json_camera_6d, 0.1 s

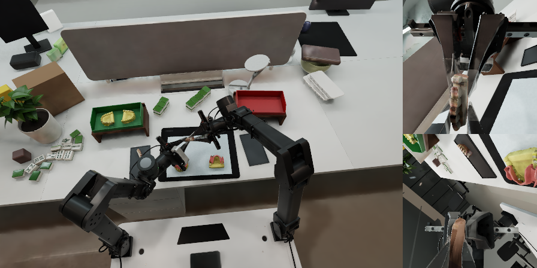R -35 16 819, -88 40 25, 45 86 24, 14. L -65 29 831, 68 -64 35, 56 77 32, 16. Camera 887, -2 -54 -84
{"right": {"position": [-0.035, 0.016, 0.819], "rotation": [0.118, -0.329, 0.937, 0.455, 0.857, 0.243], "gripper": 0.014}, "left": {"position": [-0.065, 0.029, 0.831], "rotation": [0.475, 0.018, -0.880, 0.559, 0.766, 0.318], "gripper": 0.016}}

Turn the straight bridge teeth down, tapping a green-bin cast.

{"right": {"position": [-0.035, 0.016, 0.819], "rotation": [0.118, -0.329, 0.937, 0.455, 0.857, 0.243], "gripper": 0.007}, "left": {"position": [-0.065, 0.029, 0.831], "rotation": [0.475, 0.019, -0.880, 0.559, 0.766, 0.318], "gripper": 0.013}}
